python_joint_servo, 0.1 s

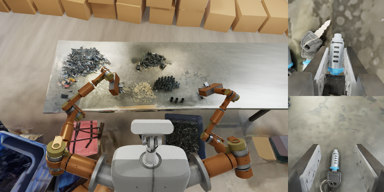R joints 153 -82 -44 -92 18 99 -47, 620 -457 79, 59 28 -76, 43 -90 -1, 32. L joints -1 70 -42 -66 -66 88 40, 609 207 46, 0 -28 -96, -100 0 0, 12. Camera -130 46 1284, 49 -3 -87, -1 -100 2
right.servo_j([2.671, -1.428, -0.764, -1.609, 0.319, 1.726, -0.824])
right.gripper.move(0.032)
left.servo_j([-0.012, 1.215, -0.740, -1.156, -1.157, 1.539, 0.706])
left.gripper.move(0.012)

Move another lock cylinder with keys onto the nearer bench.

right.servo_j([2.668, -1.430, -0.763, -1.606, 0.322, 1.721, -0.829])
right.gripper.move(0.031)
left.servo_j([-0.025, 1.208, -0.748, -1.172, -1.164, 1.557, 0.692])
left.gripper.move(0.005)
